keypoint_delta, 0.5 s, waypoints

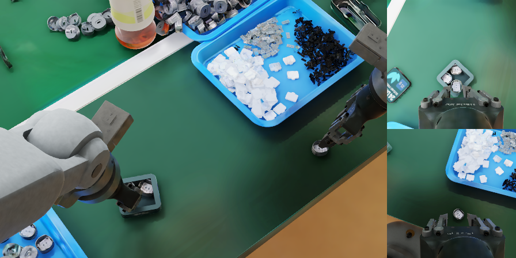R 225 894 544, -31 94 14, 55 6 83, 41. L -103 910 435, 17 95 26, 83 0 -55, 26. Camera 954, 0 85 53, 100 0 0

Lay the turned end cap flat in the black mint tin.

R503511497507505503512499510 L499501500496499502503499497
